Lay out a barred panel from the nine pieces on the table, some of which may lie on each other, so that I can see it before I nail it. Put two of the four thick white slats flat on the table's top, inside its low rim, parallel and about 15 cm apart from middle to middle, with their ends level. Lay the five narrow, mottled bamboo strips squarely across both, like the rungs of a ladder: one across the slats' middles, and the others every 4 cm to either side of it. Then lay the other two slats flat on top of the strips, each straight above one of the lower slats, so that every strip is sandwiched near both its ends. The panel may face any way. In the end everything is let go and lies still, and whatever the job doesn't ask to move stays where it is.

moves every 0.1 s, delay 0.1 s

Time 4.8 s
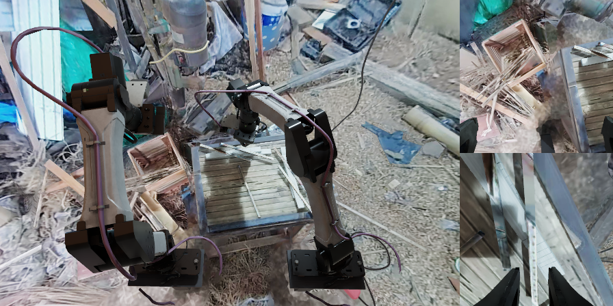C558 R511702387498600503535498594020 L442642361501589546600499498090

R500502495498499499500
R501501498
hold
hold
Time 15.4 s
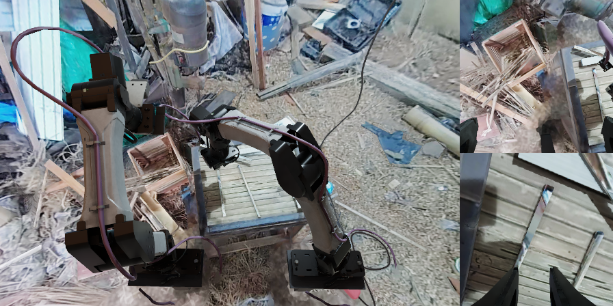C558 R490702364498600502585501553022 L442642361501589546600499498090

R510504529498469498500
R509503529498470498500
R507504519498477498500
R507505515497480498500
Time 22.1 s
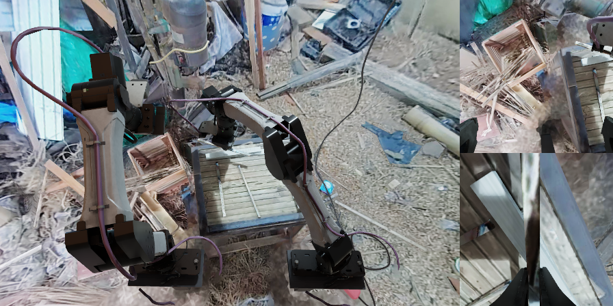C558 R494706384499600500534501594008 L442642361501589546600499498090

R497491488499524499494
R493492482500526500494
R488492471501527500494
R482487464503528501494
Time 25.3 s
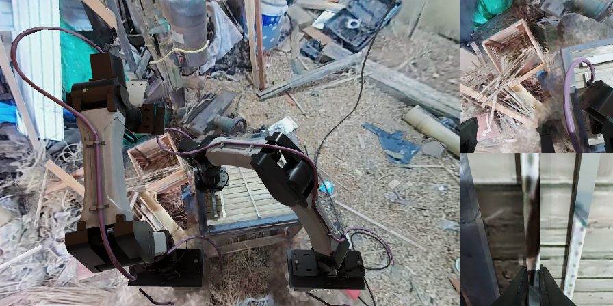C558 R483717347499600498599501514008 L442642361501589546600499498090

hold
R500500502
R502499503
R502499502
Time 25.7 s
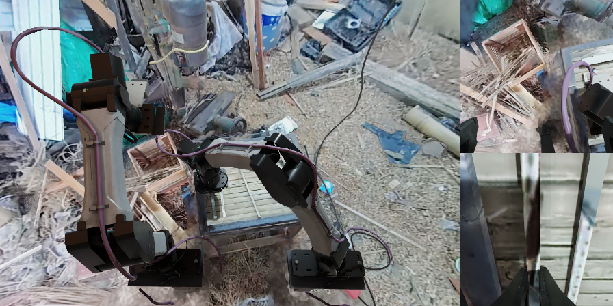C558 R482717347499600499599502515008 L442642361501589546600499498090

R502499501
hold
hold
hold
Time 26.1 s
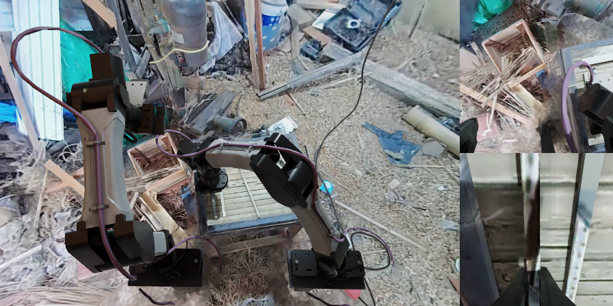C558 R483717347500600499599501515008 L442642361501589546600499498090

hold
R500498501500500500516
R500498501500500500516
R500498501500500500513
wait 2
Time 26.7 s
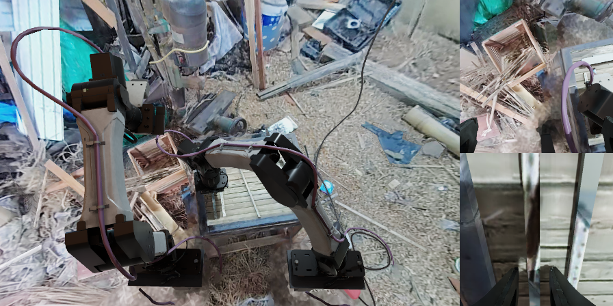C558 R483717347500600499599501515022 L442642361501589546600499498090

hold
R499494501
R498490502
R497480503
R496472503
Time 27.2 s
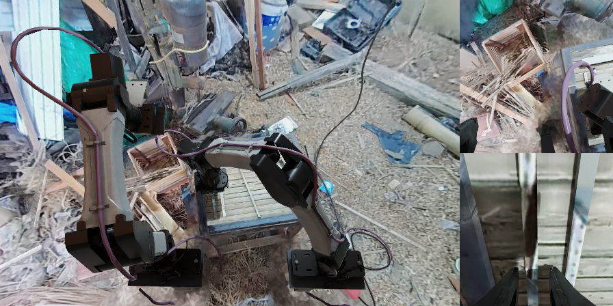C558 R483717347500600499599500515022 L442642361501589546600499498090

R497468503501493501500
R499465502501487501500
R503468506501480501500
R505473509501475501500
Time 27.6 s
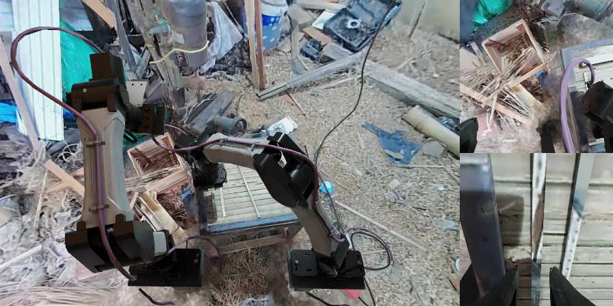C558 R482710347501600498598500520022 L442642361501589546600499498090

R509481515501472501500
R512487521501470501500
R514489525501469501500
R513491526501468501500
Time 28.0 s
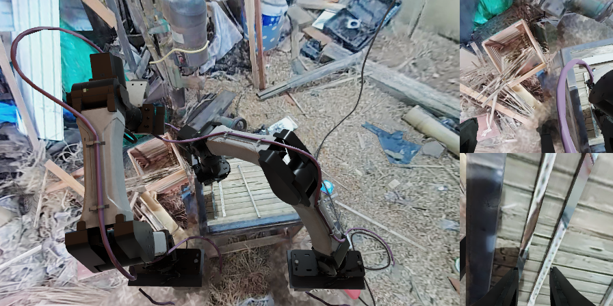C558 R485707352501600498590500543022 L442642361501589546600499498090

R512494525501468501500
R512498524500468500500
R513502523500468500500
R513504524499467499500
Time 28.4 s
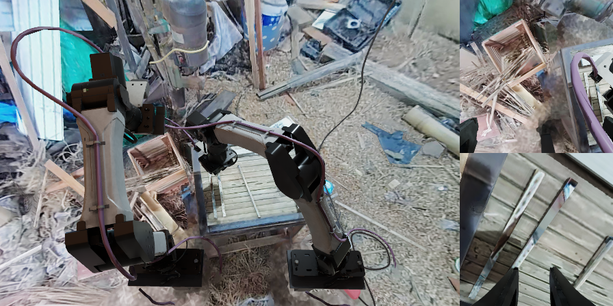C558 R488703360499600500575500566022 L442642361501589546600499498090

R514506523499467499500
R513505524499467499500
R513505523499467499500
R513505523499467499500
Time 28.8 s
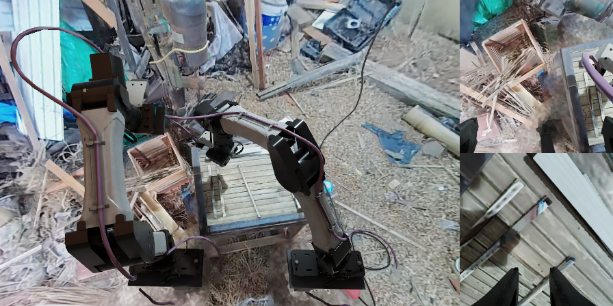C558 R492703369500600501553499585022 L442642361501589546600499498090

R513505523499468499500
R514506521498469499500
R509506514498476500500
R508507511498478500500
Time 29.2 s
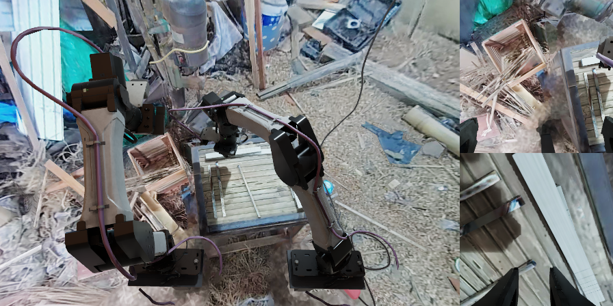C558 R496703377500600502528498596022 L442642361501589546600499498090

R506508509498479500500
R505508511498481500500
R505508510498484500500
R505508508498485500500
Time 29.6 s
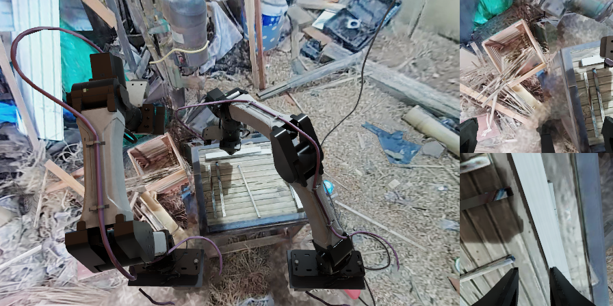C558 R498704380500600502512498599022 L442642361501589546600499498090

R504507506497485500500
R504508506497484501500
R504508507498484501500
R503508504497485501500
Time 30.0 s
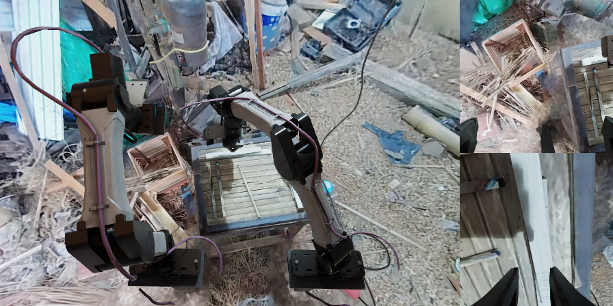C558 R500704383500600502497498600022 L442642361501589546600499498090

R501508503497486501500
R499508501497490501500
R499508499497493501500
R499507498497496501500
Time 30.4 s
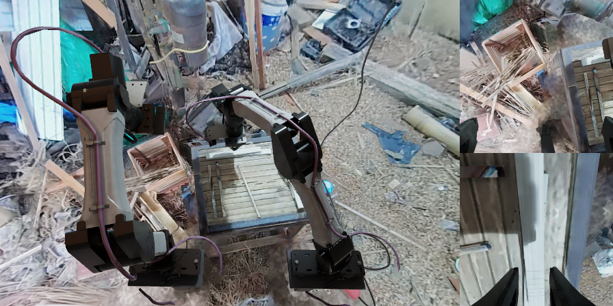C558 R501705384500600503486497599022 L442642361501589546600499498090

R499507498497498501500
R499507498497499501500
R499507498497499501500
R499506498497499501500
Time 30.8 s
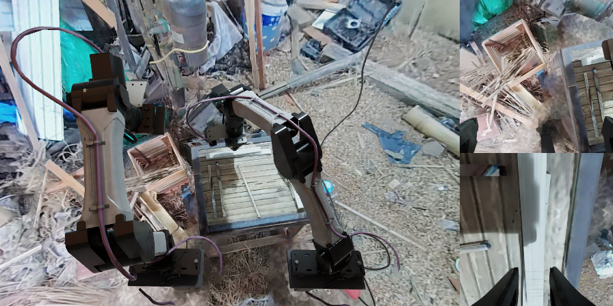C558 R501705384501600502484498599022 L442642361501589546600499498090

R499504499
R498501499
R498499500
R498499499
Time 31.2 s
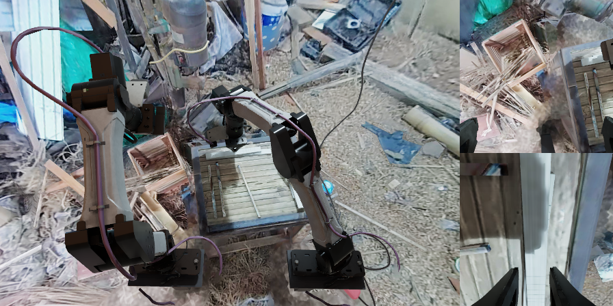C558 R501707384500600500484500599022 L442642361501589546600499498090

hold
hold
hold
R502504501500500500513
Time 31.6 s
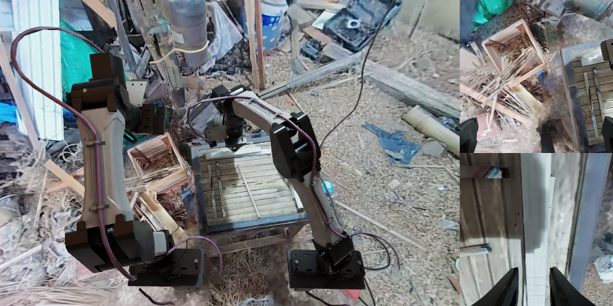C558 R501706384500600500484500599022 L442642361501589546600499498090

R503507502500500500513
R503513502500500500507
R503517502
R502521501
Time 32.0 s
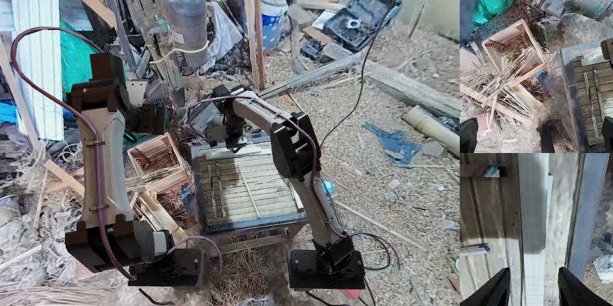C558 R501707385499600500484500599035 L442642361501589546600499498090

R502520500
R501516500
R501513501
R501513501
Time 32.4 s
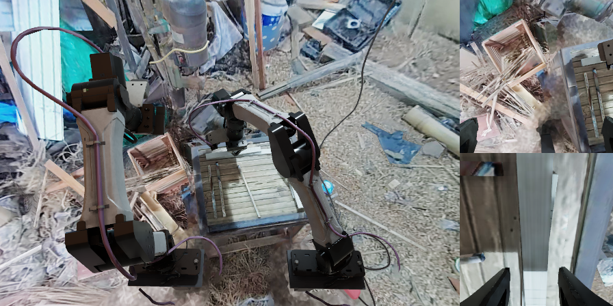C558 R501711384500600499484500599035 L442642361501589546600499498090

R501515500
R502516499
R502513499
R501510500
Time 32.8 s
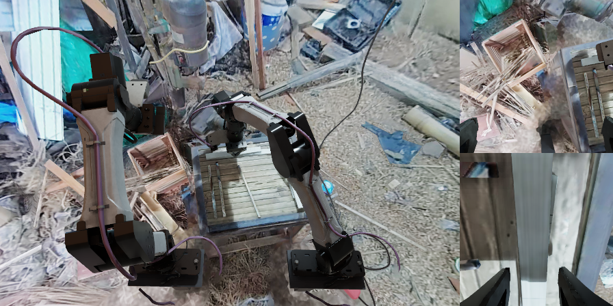C558 R501713385500600500484500599035 L442642361501589546600499498090

R502507500
R502507499
R502507499
R502507499
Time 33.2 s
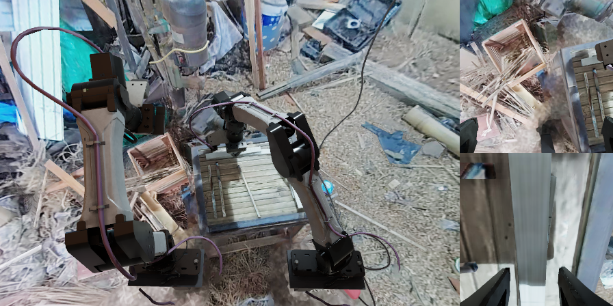C558 R501714385499600500483500599035 L442642361501589546600499498090

R502505499
R501503500
hold
hold
